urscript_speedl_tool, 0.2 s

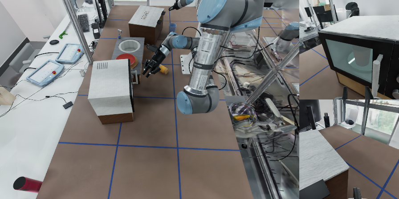R 211 787 1721, -49 60 64, 77 -5 64, 0. L -29 753 737, -61 51 -60, -64 12 76, 34. Camera 1014, 0 82 58, 100 0 0

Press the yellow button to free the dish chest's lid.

speedl(in_tool([-0.110, -0.156, -0.042, 0.92, 0.50, 0.72]), a=5) # right
rq_move(255) # right
speedl(in_tool([-0.028, 0.061, -0.003, 0.05, 0.12, -0.18]), a=5) # left
rq_move(154) # left
